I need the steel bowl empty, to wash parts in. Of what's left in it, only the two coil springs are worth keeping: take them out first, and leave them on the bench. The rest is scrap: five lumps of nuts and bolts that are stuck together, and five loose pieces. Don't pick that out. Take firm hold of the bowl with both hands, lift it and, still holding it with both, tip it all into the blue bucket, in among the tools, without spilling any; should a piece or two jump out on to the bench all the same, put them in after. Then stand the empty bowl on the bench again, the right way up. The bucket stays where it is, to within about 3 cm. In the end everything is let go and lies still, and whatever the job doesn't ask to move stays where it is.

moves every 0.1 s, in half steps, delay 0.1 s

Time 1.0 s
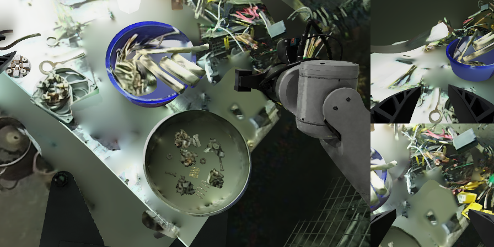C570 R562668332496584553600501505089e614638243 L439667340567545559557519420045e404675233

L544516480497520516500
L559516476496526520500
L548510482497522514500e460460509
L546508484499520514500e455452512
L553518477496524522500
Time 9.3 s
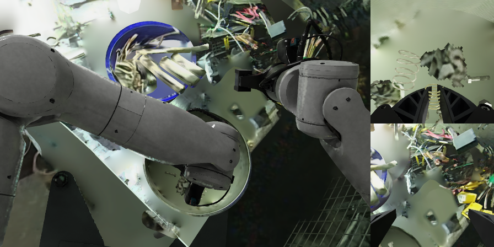C570 R562668332496584553600501505089e614638243 L532712290502600508404500528017e459613298

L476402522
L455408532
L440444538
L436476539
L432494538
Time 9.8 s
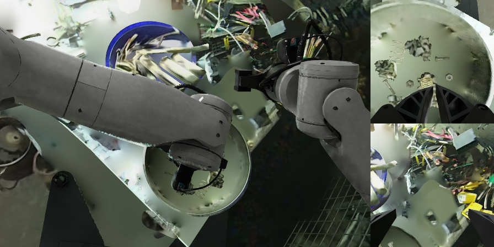C570 R562668332496584553600501505089e614638243 L521694296502600508404500528013e447604298

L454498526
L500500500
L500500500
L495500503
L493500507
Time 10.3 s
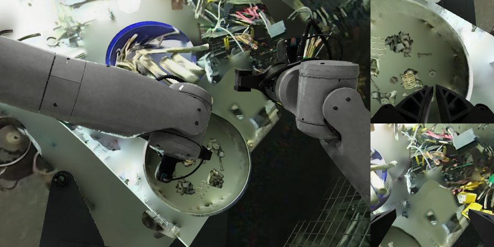C570 R562668332496584553600501505089e614638243 L516694299502600508404500528013e441603297

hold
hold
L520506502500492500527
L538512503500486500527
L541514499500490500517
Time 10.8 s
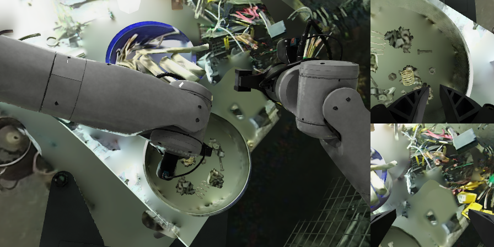C570 R562668332496584553600501505089e614638243 L519695300502600509403500522038e443603298

L535512498498492500500
L529510497498492500500e537494499
L525508498500492500500e533490498
L518504503502494502500
L516504501
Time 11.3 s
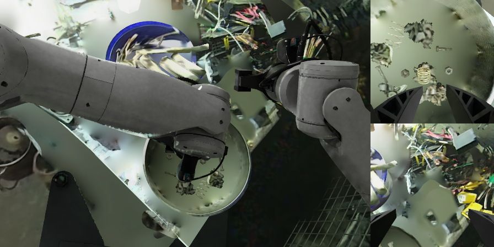C570 R562668332496584553600501505089e614638243 L526697300501600509401500516040e451604298

L514506499500496500500
L513506498
L513504498498496500500
L513504498498496500500e519492497
L511504498e517488495
